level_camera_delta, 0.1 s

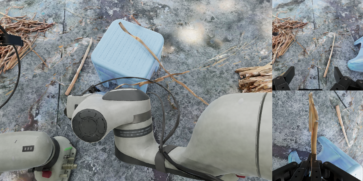R -131 635 202, -13 88 45, -64 -42 64, 5. L -436 481 347, 0 88 48, 100 0 0, 88. Camera 877, 0 94 34, 100 0 0

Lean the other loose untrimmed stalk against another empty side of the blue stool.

R494511506501483492495
